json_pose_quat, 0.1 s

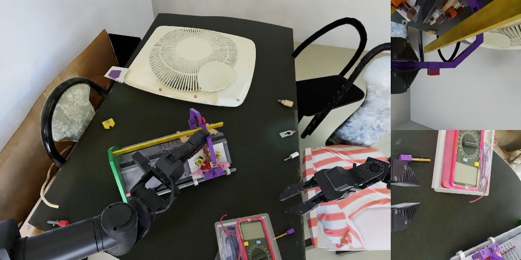R 308 -228 67, -4 62 -78, 99 11 3, 28. L 509 2 194, 66 -76 1, -1 0 100, 12. Camera 142 78 750, 57 -8 -82, -13 -99 0
{"right": {"position": [0.308, -0.228, 0.067], "rotation": [0.235, -0.626, -0.707, -0.231], "gripper": 0.028}, "left": {"position": [0.509, 0.002, 0.194], "rotation": [0.663, 0.661, 0.244, 0.251], "gripper": 0.012}}

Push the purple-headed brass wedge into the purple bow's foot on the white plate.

{"right": {"position": [0.284, -0.236, 0.061], "rotation": [0.225, -0.620, -0.723, -0.204]}, "left": {"rotation": [0.664, 0.661, 0.244, 0.250], "gripper": 0.000}}
